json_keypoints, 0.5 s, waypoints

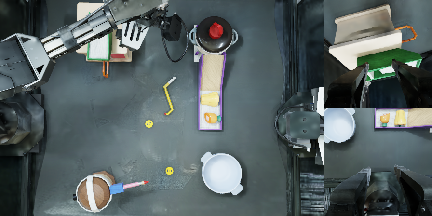R -5 -296 253, -1 34 -94, 100 0 -1, 36. L 253 108 164, 1 42 -91, -98 20 9, 38. Camera -3 1 854, 6 -1 -100, 0 -100 1
{"right": {"points": [-4.6, -336.5, 366.1, -33.1, -295.7, 253.4, 22.6, -295.5, 253.1]}, "left": {"points": [251.9, 57.0, 272.6, 224.4, 113.6, 166.4, 280.8, 102.0, 161.4]}}

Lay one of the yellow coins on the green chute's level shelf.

{"right": {"points": [-4.7, -336.6, 366.2, -32.7, -295.6, 253.5, 22.3, -295.5, 253.3]}, "left": {"points": [59.3, 25.8, 217.5, 42.5, 56.8, 99.2, 86.8, 19.4, 97.3]}}
